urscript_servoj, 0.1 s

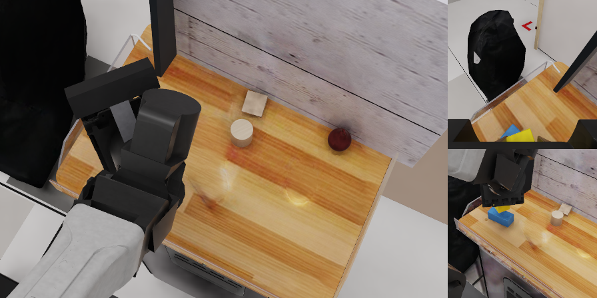R joints 5 66 26 -6 -35 -30, 259 103 66, 52 62 -59, 77 -64 -1, 35. Camera 56 -129 791, 31 16 -94, 44 -90 0
servoj([0.0899, 1.1436, 0.4473, -0.1012, -0.6107, -0.5259])
rq_move(133)

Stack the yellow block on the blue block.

servoj([0.0970, 1.1717, 0.4223, -0.0523, -0.6082, -0.5194])
rq_move(183)
